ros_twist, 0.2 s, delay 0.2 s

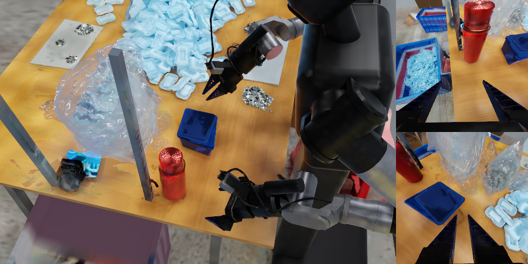R 364 -182 122, 62 40 -67, 62 -78 10, 28. L 239 225 107, 79 -12 -59, -16 -99 -1, 103. Camera 147 784 1139, 16 -61 -78, -97 -25 0

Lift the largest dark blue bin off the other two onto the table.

right_twist: {linear: {x: 0.047, y: 0.047, z: 0.010}, angular: {x: -0.50, y: 0.52, z: 0.74}}
right_gripper: {position: 0.012}
left_twist: {linear: {x: 0.000, y: 0.000, z: 0.000}, angular: {x: 0.00, y: 0.00, z: 0.00}}
left_gripper: {position: 0.103}
